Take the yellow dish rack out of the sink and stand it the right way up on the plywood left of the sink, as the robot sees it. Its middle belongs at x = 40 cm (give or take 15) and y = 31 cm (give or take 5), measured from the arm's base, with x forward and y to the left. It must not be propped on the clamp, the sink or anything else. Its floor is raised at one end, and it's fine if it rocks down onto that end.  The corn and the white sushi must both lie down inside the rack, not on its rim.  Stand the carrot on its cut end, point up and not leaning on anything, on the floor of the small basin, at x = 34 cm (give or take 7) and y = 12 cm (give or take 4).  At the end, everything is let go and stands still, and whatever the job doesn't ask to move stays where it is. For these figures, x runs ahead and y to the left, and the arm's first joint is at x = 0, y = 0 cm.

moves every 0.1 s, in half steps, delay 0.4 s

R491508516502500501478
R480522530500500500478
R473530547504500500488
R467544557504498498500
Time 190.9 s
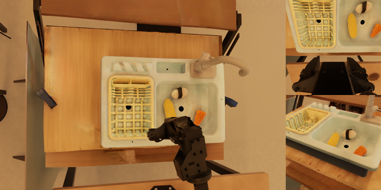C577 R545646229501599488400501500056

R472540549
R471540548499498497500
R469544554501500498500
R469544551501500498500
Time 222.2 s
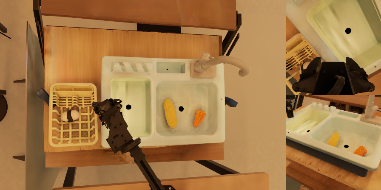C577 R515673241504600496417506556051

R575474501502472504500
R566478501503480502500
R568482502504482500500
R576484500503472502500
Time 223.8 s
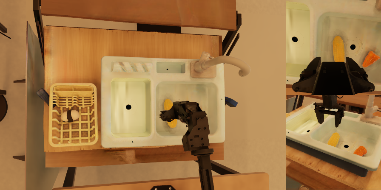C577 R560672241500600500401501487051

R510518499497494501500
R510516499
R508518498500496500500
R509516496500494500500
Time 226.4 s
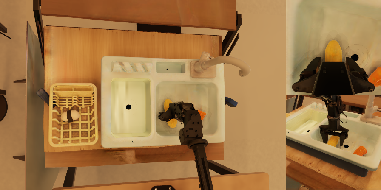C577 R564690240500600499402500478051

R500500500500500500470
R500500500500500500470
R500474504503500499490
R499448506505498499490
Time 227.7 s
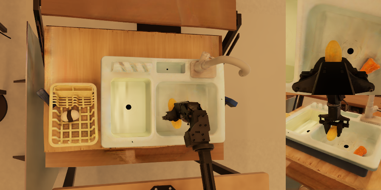C577 R564680240500600499402499478030

R501490498
R500494500
R501496498
hold
hold
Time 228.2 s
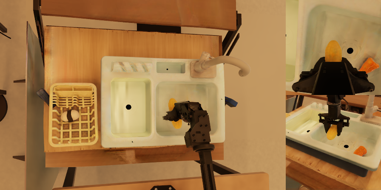C577 R564679240500600499402499478030

hold
hold
R489486499498508499490
R479472497497516498490
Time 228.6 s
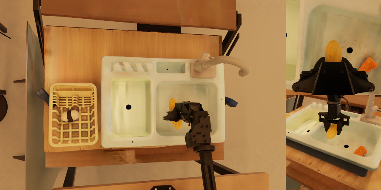C577 R564678240500600500402500478030

R457466499498522496490
R434472495496524495490
R439480498496516495490
R437492497496514495490
R431500495494522494490
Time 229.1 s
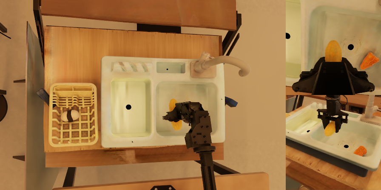C577 R562675240500600497401499487030

R430504494491518495490
R428506493491518495490
R424508491491522495490
R430508494493518496490
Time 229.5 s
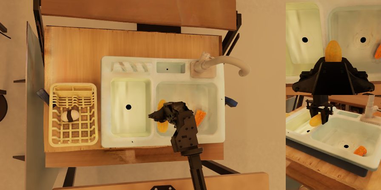C577 R550670239501600494400501505030

R428506493493518496490
R424508491493524496490
R429510492493520496490
R427512491493518496490
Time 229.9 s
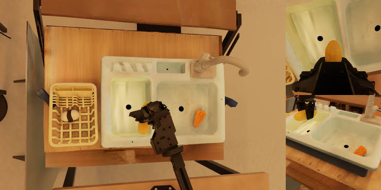C577 R537669238503600491402505521030

R424514489493522496490
R429516487490518497490
R429520487490520497490
R426526488493524496490
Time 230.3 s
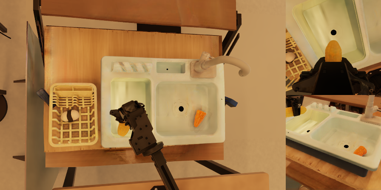C577 R524669237503599487408508538030

R434526486493520496490
R435536484493518496490
R435546484493522496490
R440546484493522496490
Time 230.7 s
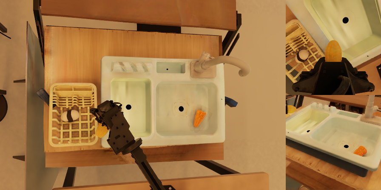C577 R511670236502599483416511553030

R456548484495516497490
R471546486496512500490
R482540487496510500490
R487538490497508498490
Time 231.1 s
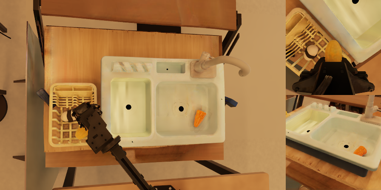C577 R499675233501598479426515566030

R489530491498508499490
R489522491
R491520492
R492524493
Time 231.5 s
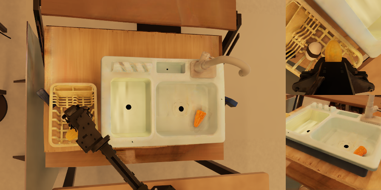C577 R494681231500597477431517571030

R494526494
R494524494
R495526493
R494520494
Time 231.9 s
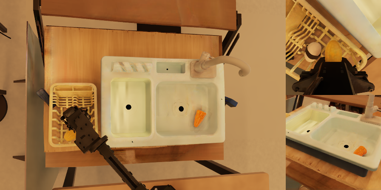C577 R494684230500597477433517572030

R493514496
R495512497498502499514
R493510496498502499509
R495510497498502499507
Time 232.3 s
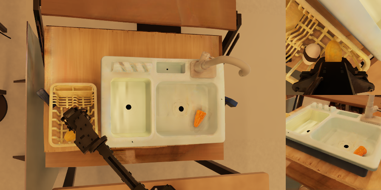C577 R493687230500597477433517572030

R497510498
R497506498
R497504498
hold
